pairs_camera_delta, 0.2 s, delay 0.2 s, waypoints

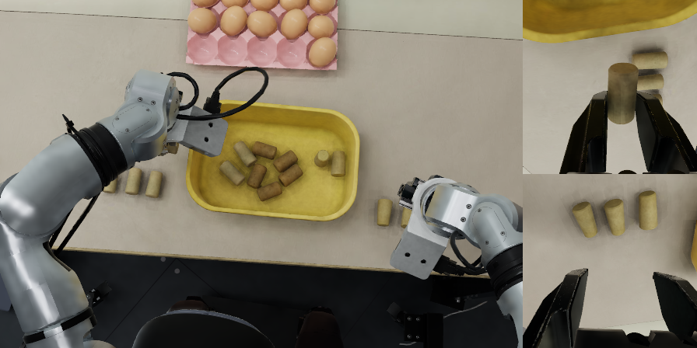R 220 36 815, 9 1 100, -92 -39 9, 50. L -141 -43 848, -11 26 96, -24 93 -28, 18. Camera 904, 0 -25 -97

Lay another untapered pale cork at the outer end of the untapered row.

R: position x=-18 y=-14 z=-4 rotation rx=-0.9 ry=+1.4 rz=+10.2 grip=+1 | L: position x=-32 y=+7 z=-1 rotation rx=+0.9 ry=+3.4 rz=+20.7 grip=-13
